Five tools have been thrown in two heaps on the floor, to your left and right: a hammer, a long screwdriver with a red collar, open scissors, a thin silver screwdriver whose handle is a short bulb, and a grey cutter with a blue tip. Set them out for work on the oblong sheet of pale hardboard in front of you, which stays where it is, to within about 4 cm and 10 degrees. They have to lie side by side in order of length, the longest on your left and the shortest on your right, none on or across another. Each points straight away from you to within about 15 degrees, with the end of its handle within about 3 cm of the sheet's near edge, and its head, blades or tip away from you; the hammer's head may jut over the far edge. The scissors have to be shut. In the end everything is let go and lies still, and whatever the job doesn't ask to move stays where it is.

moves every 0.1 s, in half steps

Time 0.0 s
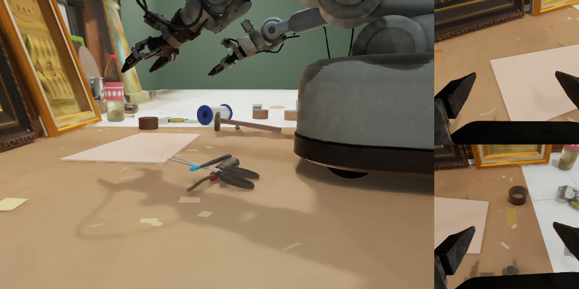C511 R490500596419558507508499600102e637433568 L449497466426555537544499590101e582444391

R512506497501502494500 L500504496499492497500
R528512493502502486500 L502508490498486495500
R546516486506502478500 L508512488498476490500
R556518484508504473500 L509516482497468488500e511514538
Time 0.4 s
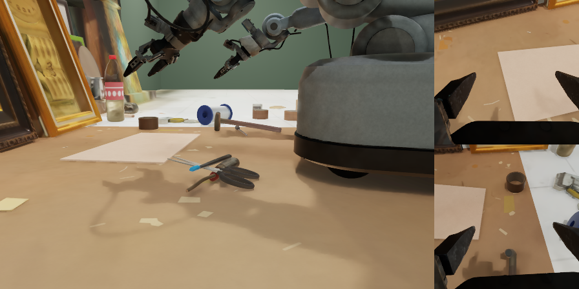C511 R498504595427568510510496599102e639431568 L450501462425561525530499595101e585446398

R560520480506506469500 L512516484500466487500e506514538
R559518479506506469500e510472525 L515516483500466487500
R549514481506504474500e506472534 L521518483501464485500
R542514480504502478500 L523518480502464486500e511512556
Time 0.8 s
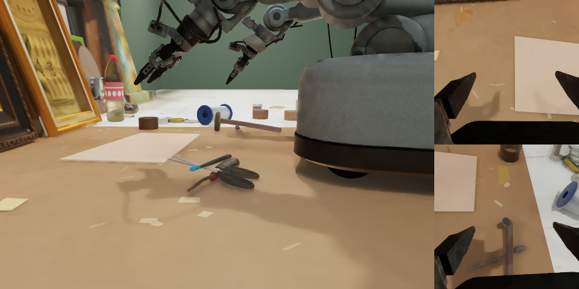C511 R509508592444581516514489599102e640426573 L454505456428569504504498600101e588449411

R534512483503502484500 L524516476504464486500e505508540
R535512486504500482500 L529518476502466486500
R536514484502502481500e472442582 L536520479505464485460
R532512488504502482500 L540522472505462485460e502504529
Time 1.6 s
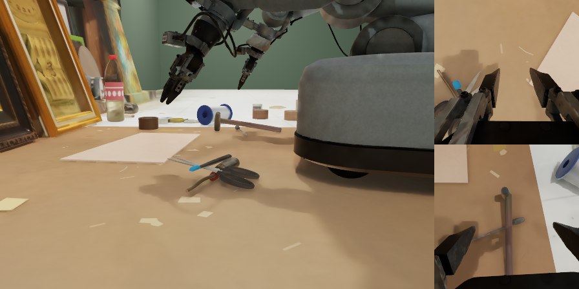C511 R521512589461590521515484597102e633412593 L473514444451584476451496587040e591451422

R511504494501500494500 L560520471509468491500e511492481
R509504495501500494500 L560518471509470491500
R509504495501502494500e479484526 L564520468508470488500
R508502497e476480528 L563522470510468489500e518488484
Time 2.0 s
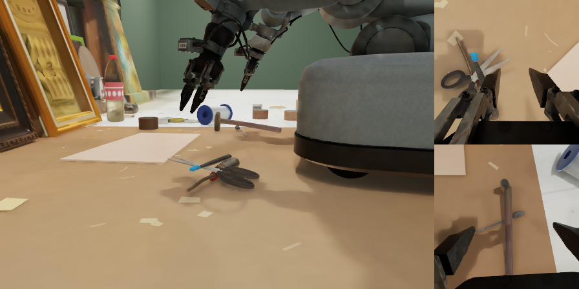C511 R523513588466591522516482597102e630410597 L486519438463589472432495573039e595448420

R504500497 L556522471508472493500e515488474
R504500497 L546520473507476494500
Re476476528 L539520478507480494500
Re468470536 L533520482504484495500e501492465
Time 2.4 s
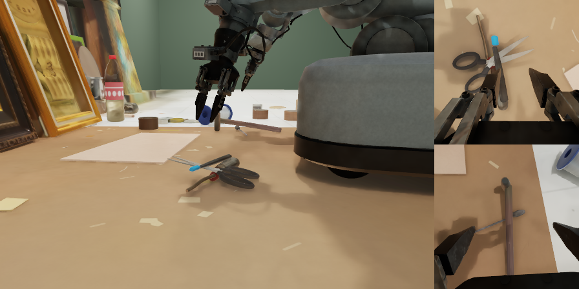C511 R524513588466591522516482597102e627406601 L495523434472592471420494560039e598446418

L529522485504486497500e491494449
L525524485504490497500
Re472478527 L519518493504494497500
Re464468534 L513516491501496498500e484498459
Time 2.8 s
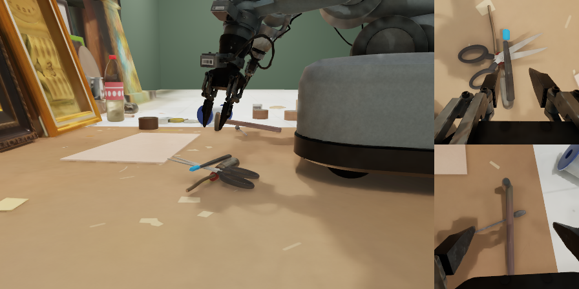C511 R524513588465591522516483597102e624403604 L499527432475593472416494554039e597445411

R500498504 L513518495501494498500e475498446
L507512494
Re475480521 L504512502
Re469476523 L503514499e478500467
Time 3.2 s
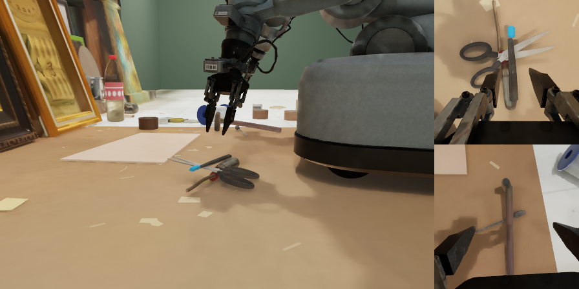C511 R523513588466591522515482597102e622400606 L501529431476593472415494552039e594445405

L503516499e473500459
L501514498500500500500
L502516501
Re477484516 L500516500e483500481
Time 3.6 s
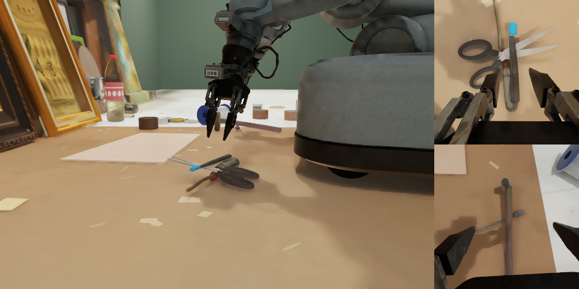C511 R524513588466591522515482597102e620399608 L501532431477593472415494552039e591445400

Re480486515 L501510498e483500481
hold
hold
hold
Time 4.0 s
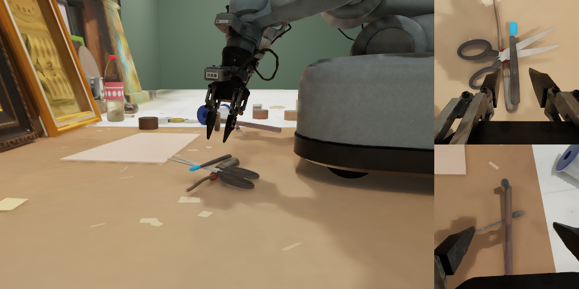C511 R524513588466591522515482597102e618397609 L501533431476593472415494552039e589445398

hold
hold
hold
hold
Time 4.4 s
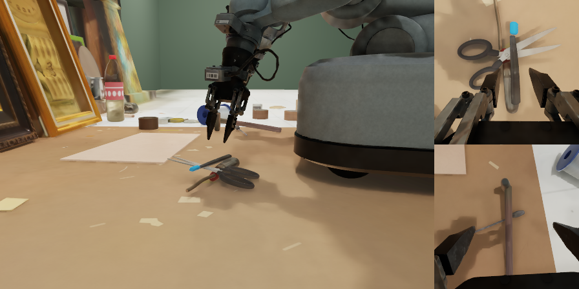C511 R524513588466591522515482597102e618397609 L501533431477593472415494552039e589445398

hold
L499514502
L498530504
L497542505
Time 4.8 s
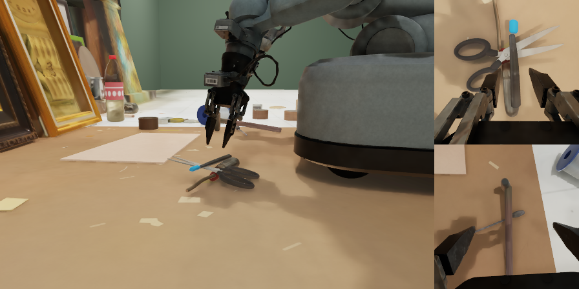C511 R524513588466591522515482597102e618397609 L500537431476593472415494552039e588445398

L499548506501498498500e474510494
L500544504e472508489
L496536498
L498520499500500500461
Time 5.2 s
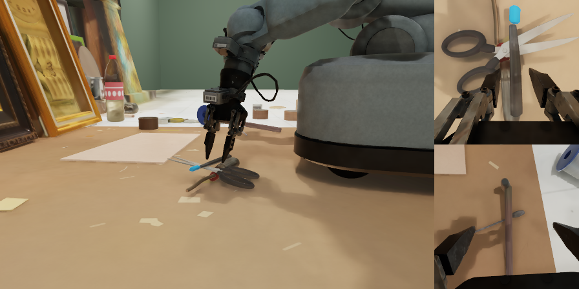C511 R524513588466591522515482597102e618397609 L500545432477593472414495551033e584447398

L500508500500500500461
L498502504502500501473e485498484
L499502502500500500485e483498481
L498494499500502500485
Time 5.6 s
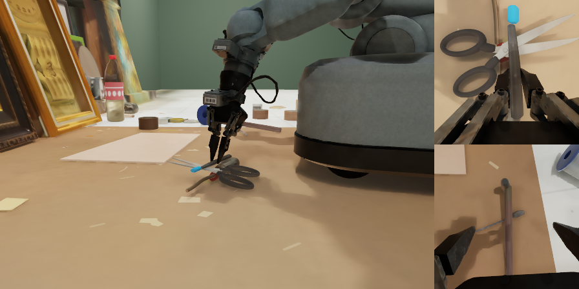C511 R524513588466591522515482597102e618397609 L500545432477593472414494551015e582447396

L499490502500500500485
L500468500
L499450502
L495440502
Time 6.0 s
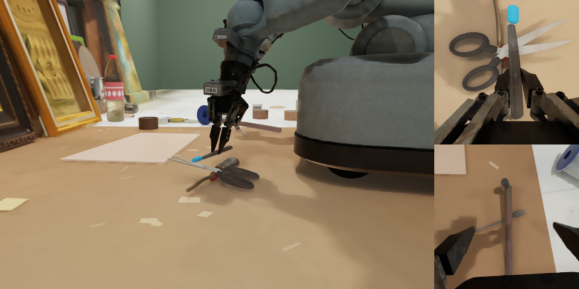C511 R524513588466591522515482597102e618397609 L501539432478593472414495551015e583446395

L496438500
L496448500
L496458503
L499476502
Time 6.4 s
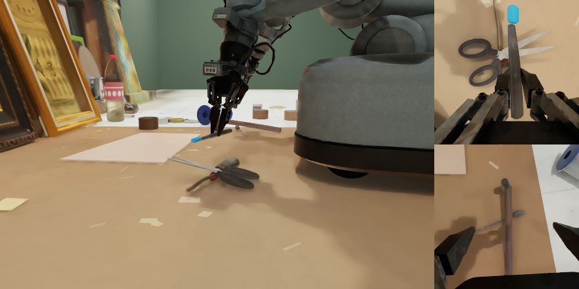C511 R524513588466591522515482597102e618397609 L500530432478593472414495551015e583445393

L497490501
hold
hold
R498506499507502499500 L483498508500504500490
R494514499515502501500 L467498518
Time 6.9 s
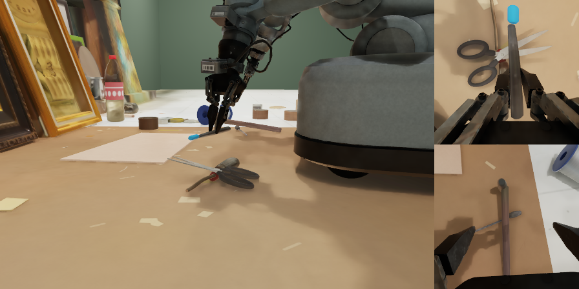C511 R523514589466590527516478596102e618401607 L498529433477593472415495552015e581446393

R485528489522504504500 L451500534501506503490
R485536491531506506500e489604453 L444504544504510502490
R485542484529504505500e477596454 L442504548502512501490
R485542489530502503500 L443502546501510503490e457528535
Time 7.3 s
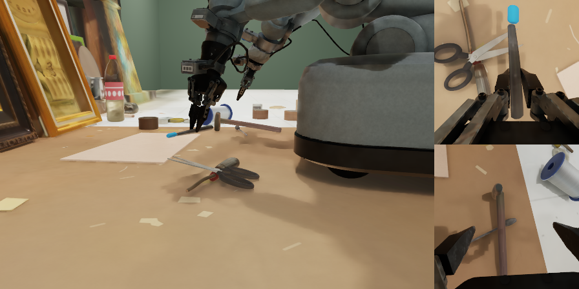C511 R520519588463580547520458588102e616420598 L487529441474593475419493558015e572451398

R488542492526502501460 L447502552501512503490e459524536
R492542489522502499460 L449504553501512503490
R493538497520502500460e470546470 L451502557504514502490
R494540495515500501466e469538477 L454502560504514502490
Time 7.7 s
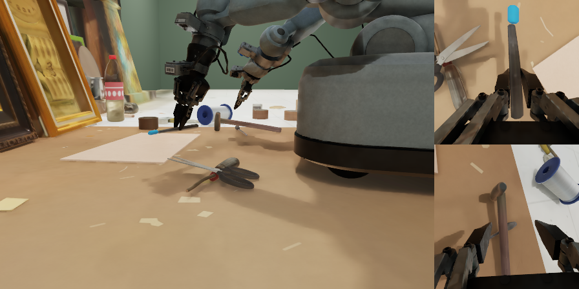C511 R518527587463571560522444580055e612432590 L477530451471593478425491565015e564455405

R494532499512498499479 L455502563503514504490
R497526496507500499489 L459504565503516504490
R497518501 L463504564501518503490
R498516499 L467504566502518501490e448506516
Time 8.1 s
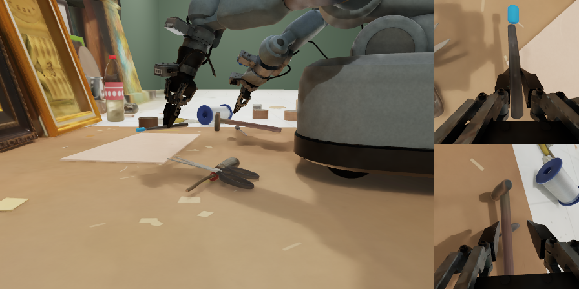C511 R517531587463568563522440577039e609436587 L469530464467593484433489574015e556458410

R498516499503500499500 L471502570504518502490e448504513
R499516497 L471502566503520504490
R499516497 L477504569503520504490
R498516499 L481504573504520502490
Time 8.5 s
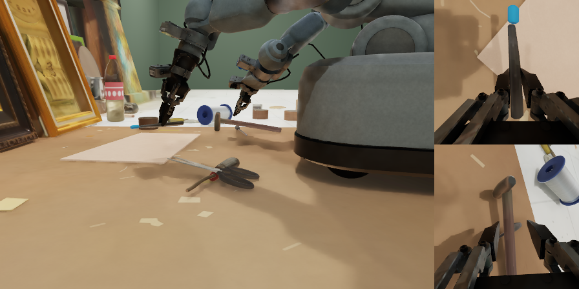C511 R517534587464568564522439577039e608438586 L463531478463593490444486582015e547458414

R499510497 L486504573504520502490
R499504497 L487504571504520502490e454498514
R499502497 L492504574504520502490e451496510
R499502497 L489502570503522504490
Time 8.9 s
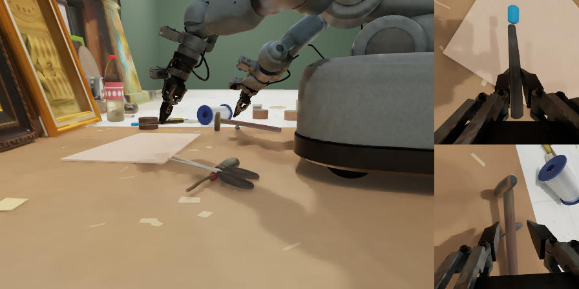C511 R517535587464568564522439577039e608438585 L461531492461592499457483589015e540458418

R499502497 L495504571503522504490
R499502497 L501504573504522502490
L503504574504522502490e458494518
L502504572504520502490e452492517
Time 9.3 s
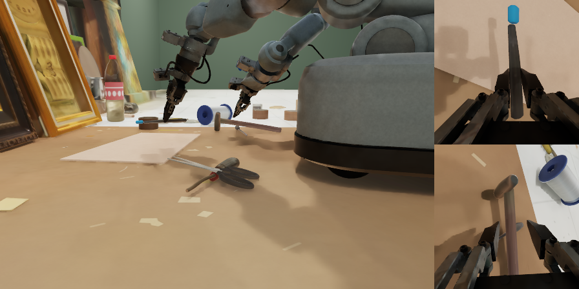C511 R517535587464568564522440577039e608438585 L461532508461592508472480594015e534458423

L498504570504522502490
L500506571504522502490
Re492498507 L502504572504522502490
Re492496507 L503504570502522501490e454488527
